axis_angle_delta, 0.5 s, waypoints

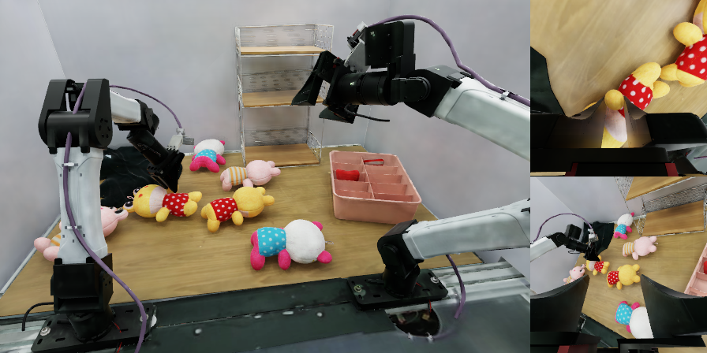R 242 -157 349, 89 41 -21, 27 -84 -47, 82. L 410 208 65, 13 -49 -86, -74 -63 24, 26. Camera -367 36 533, 86 -13 -50, -15 -99 0

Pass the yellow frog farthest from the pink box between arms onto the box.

right position: 0.0 0.0 0.0
left position: -0.3 -0.1 3.3; rotation: 0.46 0.29 0.84 4.0; gripper: 0.0
